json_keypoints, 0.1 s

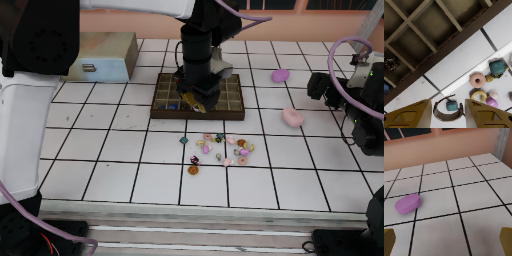R 362 -337 101, 97 -11 -22, -13 -98 -11, 93. L 299 5 77, 4 -4 -100, -63 -78 1, 24. Camera -151 4 468, 69 3 -72, 3 -100 -1
{"right": {"points": [245.5, -324.3, 127.6, 369.3, -281.6, 106.8, 354.1, -392.8, 94.4]}, "left": {"points": [294.1, 10.4, 196.7, 284.8, -11.8, 77.1, 312.4, 22.2, 76.7]}}

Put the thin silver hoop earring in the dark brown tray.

{"right": {"points": [245.4, -324.3, 127.5, 369.3, -281.5, 106.9, 354.1, -392.8, 94.4]}, "left": {"points": [325.7, 9.4, 189.3, 313.1, -7.3, 69.3, 341.3, 24.4, 69.4]}}
